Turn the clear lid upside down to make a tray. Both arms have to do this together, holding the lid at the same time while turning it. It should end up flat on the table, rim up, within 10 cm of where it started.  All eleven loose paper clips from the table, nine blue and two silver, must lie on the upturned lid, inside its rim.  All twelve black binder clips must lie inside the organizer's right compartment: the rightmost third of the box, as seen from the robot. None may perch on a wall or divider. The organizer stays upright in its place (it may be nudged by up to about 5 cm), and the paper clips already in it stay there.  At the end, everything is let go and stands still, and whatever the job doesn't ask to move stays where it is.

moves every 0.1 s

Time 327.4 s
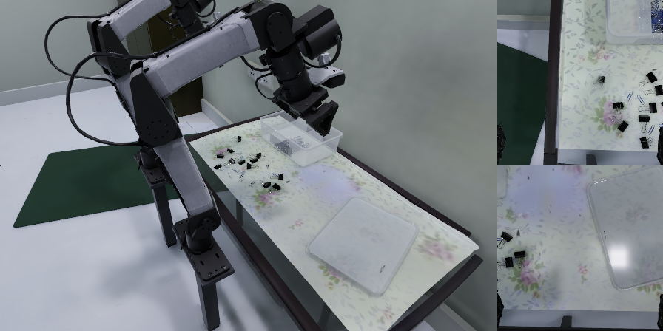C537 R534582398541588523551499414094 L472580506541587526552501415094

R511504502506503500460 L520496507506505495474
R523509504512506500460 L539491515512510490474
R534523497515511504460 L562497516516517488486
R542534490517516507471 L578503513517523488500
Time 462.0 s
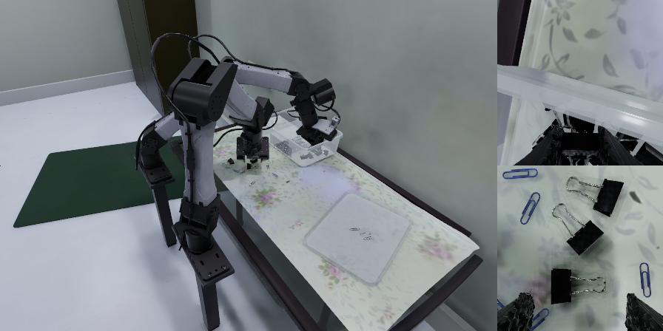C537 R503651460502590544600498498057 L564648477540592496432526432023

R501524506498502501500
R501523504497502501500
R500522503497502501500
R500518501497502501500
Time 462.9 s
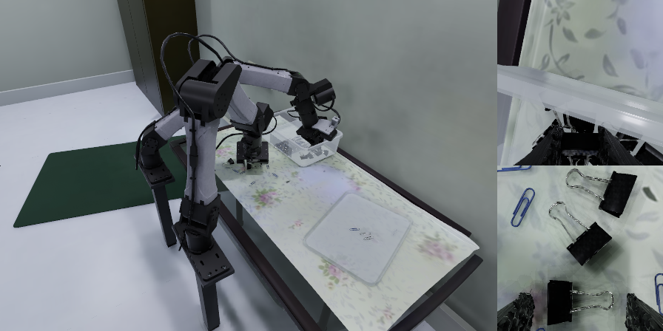C537 R503656461501590543600499498057 L564648477540592496432526432023

R501509500
R501505500
R502502501
hold
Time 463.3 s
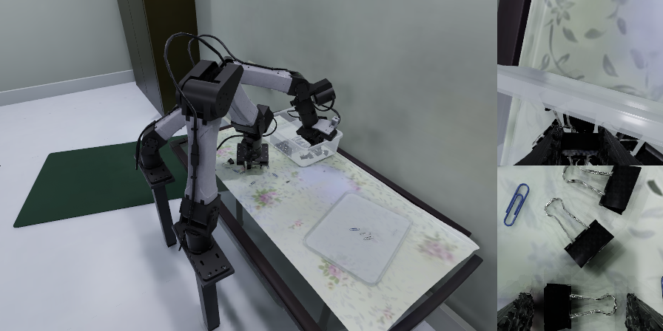C537 R503658461501591542600500497057 L564648477540592496432526432023

hold
hold
hold
R500500499499500500460
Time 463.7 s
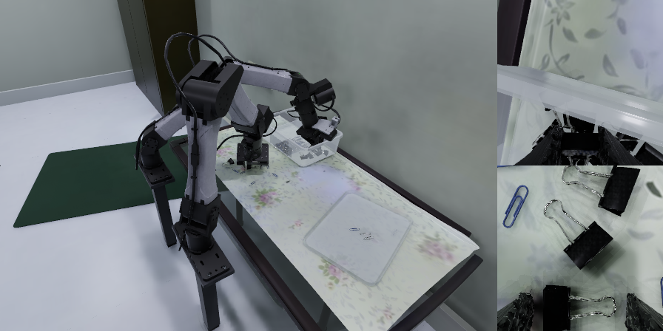C537 R503658461501591542600500497048 L564648477540592496432526432023

R500500499499500500460
R500500499499500500461
R499501499499500500461
R499500499499500500461
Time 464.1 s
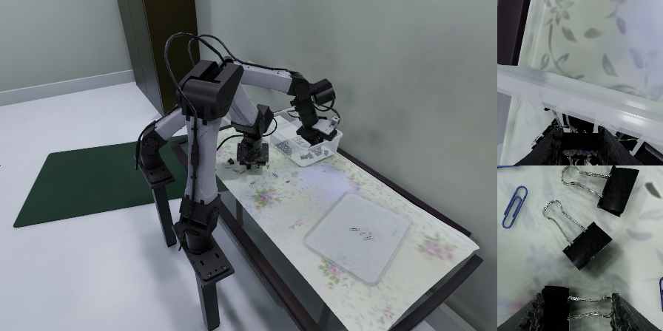C537 R503658461501591542600500497040 L564648477539592496432526432023

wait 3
L501500500500500500514
L501499500501500499513
L501490500501500497511
L501481501501500496500
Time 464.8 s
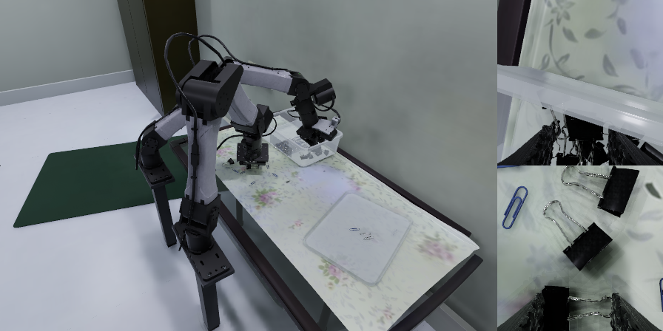C537 R503658462502591542600500497040 L564648477539592495432526432035

L500460501502500492500
L500439501502500488500
L498418500503500485500
L499402501503500482500
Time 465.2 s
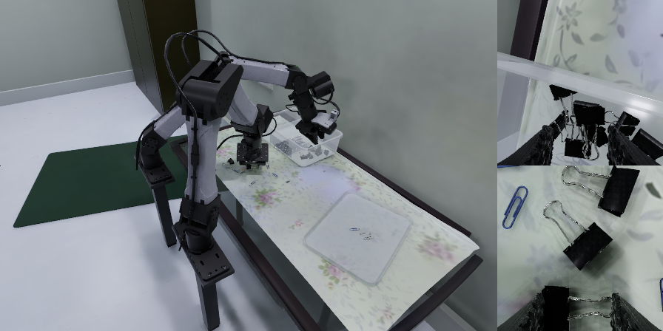C537 R503658462502591542600500497040 L563638477544590496433530432035

L476414498501496489500
L453434496499492498500
L426466500494481508500
L412486507492472514500
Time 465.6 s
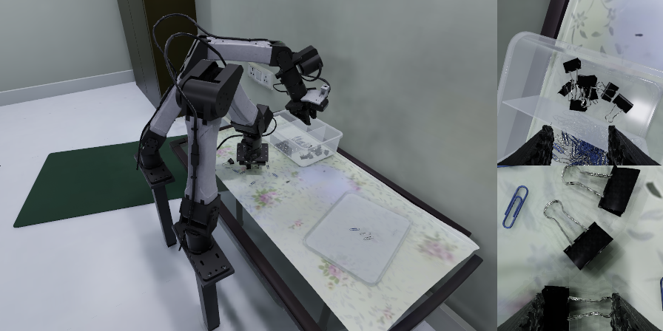C537 R503658461502591542600500497040 L553621476548588498439532428035

R498502496498500501490 L404499516489461516500
R497504492496500502490 L404502526489453516500
R494498487494500503490 L404502533489447514500
R492492482492499504490 L405502534490445514500
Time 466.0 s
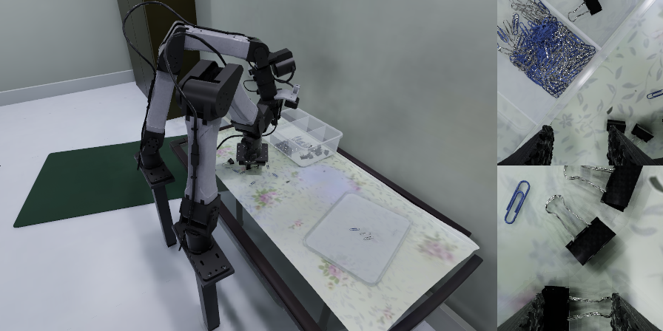C537 R503658461501591540600500497040 L524625482528596502468512406035

R492474479491491501490 L407502533491445513500
R493457478491483497490 L409503531492447513500
R519442487492475491490 L415504528492451512500
R545434496494469486490 L420504525493455512500
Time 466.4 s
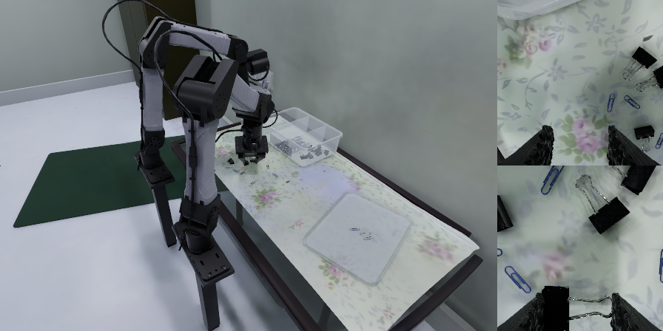C537 R503647458497595530599500511040 L495628496511599503527500404035

R566440497492466484490 L433503520494463510500
R574454491487465484490 L442502515495470509500
R574468495486469484490 L456500509497479506500
R575470504489473484490 L464499504498485505500
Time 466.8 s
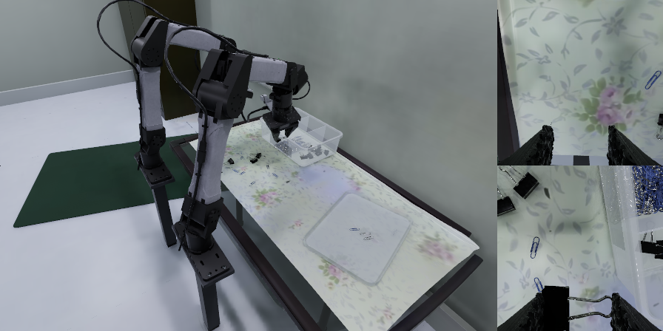C537 R530629463508596527591482537040 L481630504503600500556498417035

R569474519496480485490 L475496499499491503500
R564479530501486486490 L482495496500495502500
R551494533502491489490 L486495494
R543504534503494491490 L487494493
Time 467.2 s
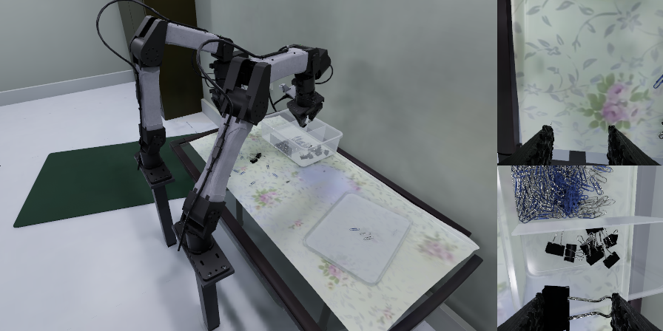C537 R550622476518593531582468547040 L479631505502600499560498420035

R530521523500496496490 L487495493
R522532513497498500490 L488494494
R513542502494499503490 L490495495
R509546497493499505490 L493497498
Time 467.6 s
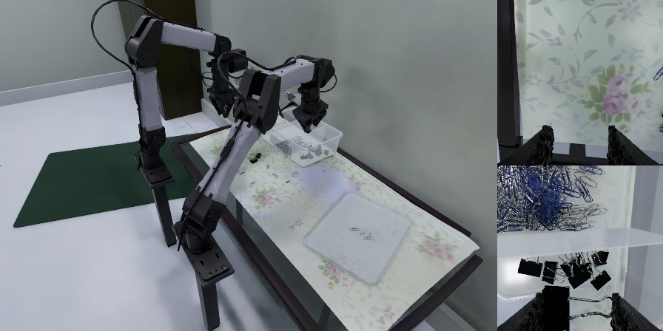C537 R554634481516595528582472550040 L477629503502600500561499421035

R506543494493499505490 L496501499
R507540495493499504490 L498502500
R508530496495499503490
R508522497497500501490
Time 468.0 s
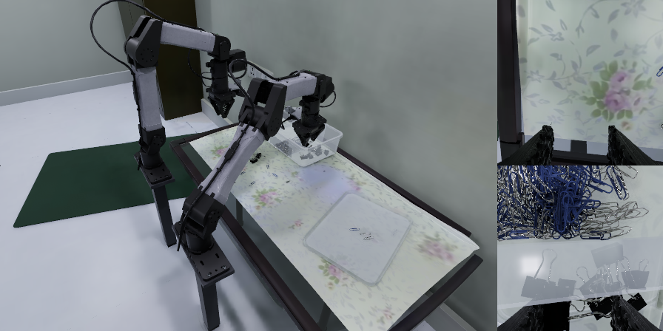C537 R554647481510597521583480552040 L476629503501600500561499421035

R507511496
R507504496
R507503496
R507503496
R507503496
R507503496
R506503496
R505503496
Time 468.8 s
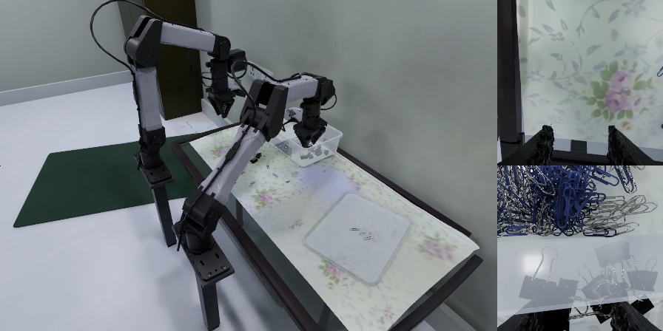C537 R555648479509598520583481552040 L476629503500600500561499421035

R503502498
R502500501
R500500502
R500500502
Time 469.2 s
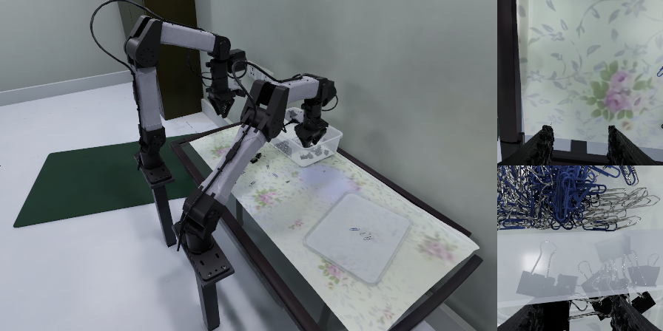C537 R555649479510598519583481552040 L476629503500600500561499421035

hold
hold
hold
hold
hold
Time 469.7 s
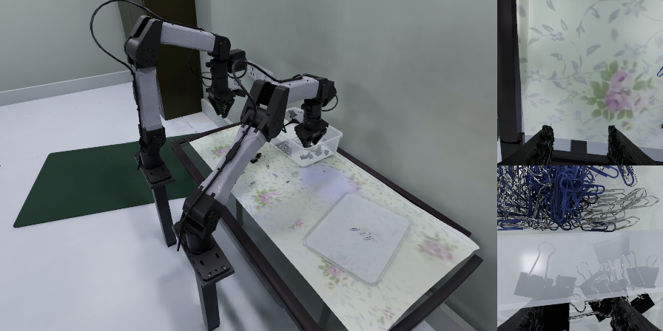C537 R556649479510598520583481552040 L476629503500600500561499421035

R500499502500499500514 L510503500504499494510
R501498502501499500513 L520505500508498489510
R501489502502500499512 L524509488513498483506
R501480502504500497500 L529506478517499478500
